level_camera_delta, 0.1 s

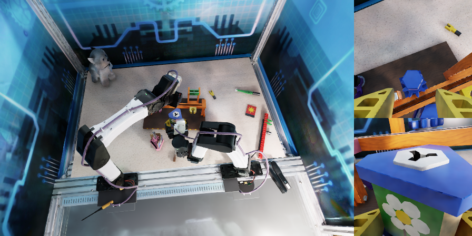R -29 893 453, -19 8 98, 98 8 19, 57. L -31 746 516, 28 71 64, 91 1 -41, 37. Camera 982, -2 89 47, 100 2 0

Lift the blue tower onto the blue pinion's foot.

R501520511499502491459 L500500500500500500501
